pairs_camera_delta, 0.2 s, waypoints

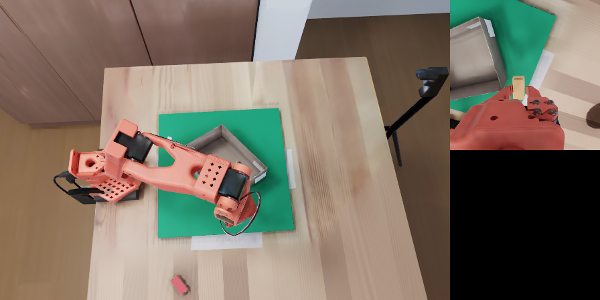R 16 107 565, 0 35 94, 39 86 -32, 14. Camera 664, 0 -35 -94

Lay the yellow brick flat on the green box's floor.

position x=-2 y=-30 z=+9 rotation rx=+0.0 ry=+1.8 rz=+6.1 grip=-14
